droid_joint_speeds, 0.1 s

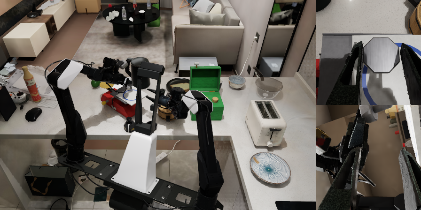R joints 44 122 -70 -62 39 97, 367 113 185, 15 99 8, -39 13 -91, 35. L joints -14 71 -50 -7 -4 7, 390 239 221, 77 -32 -56, -35 -93 4, 34. Camera -623 -373 1003, 71 31 -63, 39 -92 -1

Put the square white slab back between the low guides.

[0.15, -0.03, 0.42, -0.25, -0.44, -0.75, 0.69, 0.04, 0.05, 0.04, 0.04, 0.01, 0.08, 1.00]
